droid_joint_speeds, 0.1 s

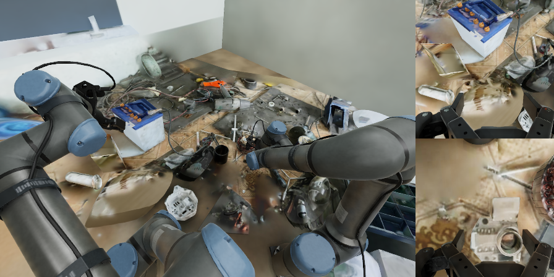R joints -73 -104 -127 -32 98 -50, 487 -255 21, 7 17 -98, 92 -40 0, 87. L joints -45 -55 -110 -84 70 40, 381 369 418, 49 -1 -87, -1 -100 0, 88. Camera -119 43 894, 68 -4 -73, -5 -100 1

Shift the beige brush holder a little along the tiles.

[0.00, 0.00, 0.00, 0.00, 0.00, 0.00, 0.05, 0.00, 0.00, 0.00, 0.00, 0.00, 0.00, 0.00]
